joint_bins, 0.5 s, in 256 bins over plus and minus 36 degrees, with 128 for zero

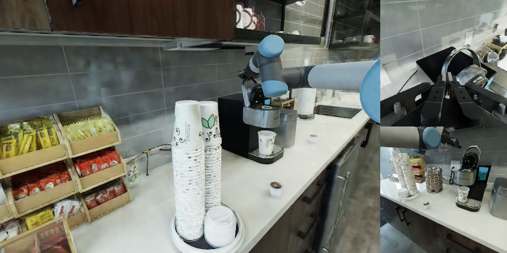R joints -202 -67 70 -158 -100 5, 792 -227 441, 76 -50 -42, -55 -83 0, 1. Camera 164 510 516, 81 -51 -31, -55 -83 -6

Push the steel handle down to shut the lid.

137 150 93 147 101 143 0
